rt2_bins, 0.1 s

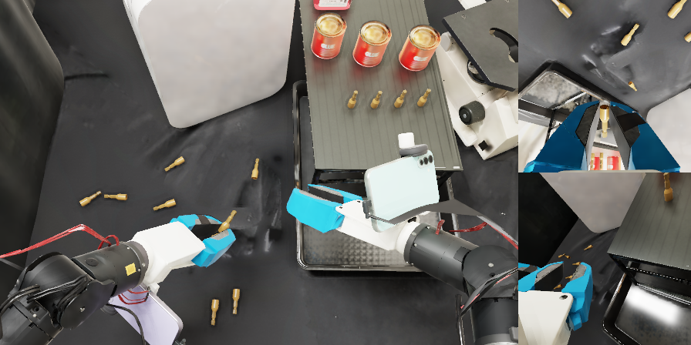R 307 -101 198, 56 62 -54, 37 -78 -51, 26. L 258 32 155, 44 -45 -78, 67 74 -4, 11. Camera 47 -20 886, 40 -1 -92, 1 -100 2

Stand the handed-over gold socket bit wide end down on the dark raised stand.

0 125 131 127 132 130 131 206 130 123 128 126 123 125 255
